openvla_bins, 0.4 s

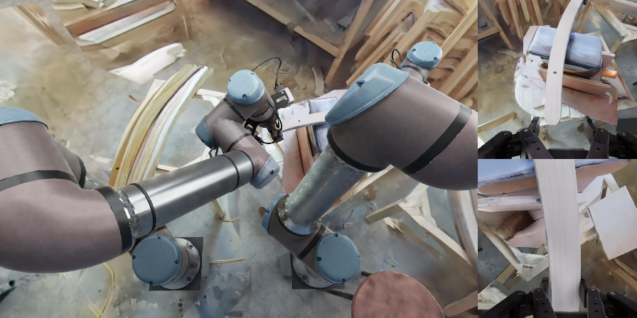R 545 -160 960, 19 37 91, 8 -93 37, 45. L 117 -104 855, 34 18 92, 36 88 -31, 67. Camera 1018, -1 -41 -91

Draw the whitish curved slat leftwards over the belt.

128 128 128 128 128 128 15 138 130 156 128 127 131 197
